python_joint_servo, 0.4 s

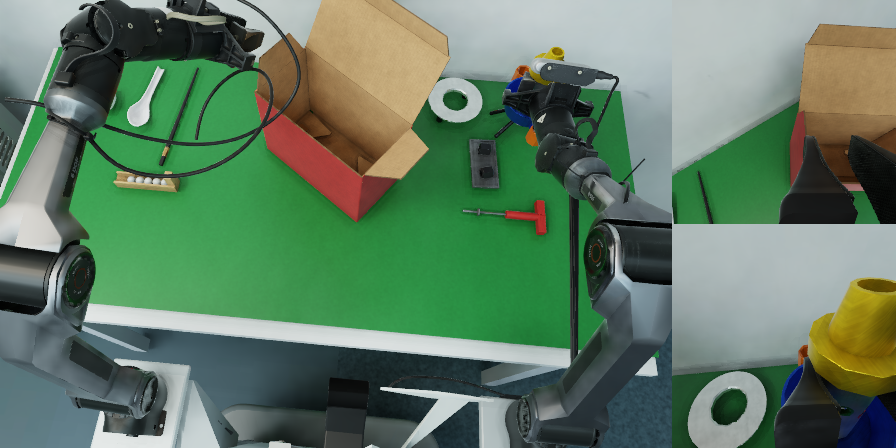R joints 0 114 -69 12 -20 -9, 556 -326 140, 92 -9 -38, -9 -100 0, 46. L joints -5 99 -98 -36 50 43, 473 156 313, 63 -50 -59, -61 -79 2, 30. Camera -30 1 861, 38 2 -93, 7 -100 0
right.servo_j([-0.005, 1.994, -1.196, 0.202, -0.342, -0.148])
right.gripper.move(0.046)
left.servo_j([-0.080, 1.720, -1.709, -0.625, 0.869, 0.752])
left.gripper.move(0.030)

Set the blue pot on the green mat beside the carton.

right.servo_j([-0.013, 1.864, -1.315, 0.440, -0.176, -0.390])
right.gripper.move(0.001)
